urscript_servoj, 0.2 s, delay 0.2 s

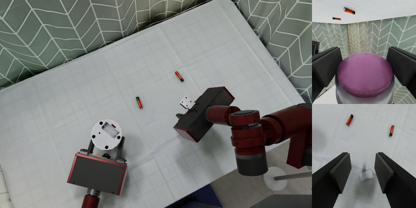R joints 136 -104 22 93 18 -106 -125, 370 -99 119, 42 12 -90, 35 -94 4, 37. L joints -64 -110 103 -108 -80 36 -76, 411 138 97, 76 -65 7, 65 76 1, 70. Camera 210 87 858, 29 -15 -95, -46 -89 0
servoj([2.3816, -1.8112, 0.3826, 1.6231, 0.3110, -1.8549, -2.1780]) # right
rq_move(133) # right
servoj([-1.1241, -1.9156, 1.8019, -1.8780, -1.3924, 0.6212, -1.3344]) # left
rq_move(26) # left

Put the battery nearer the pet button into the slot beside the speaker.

rq_move(136) # right
servoj([-1.1131, -1.9226, 1.7982, -1.8784, -1.4092, 0.6163, -1.3161]) # left
rq_move(158) # left
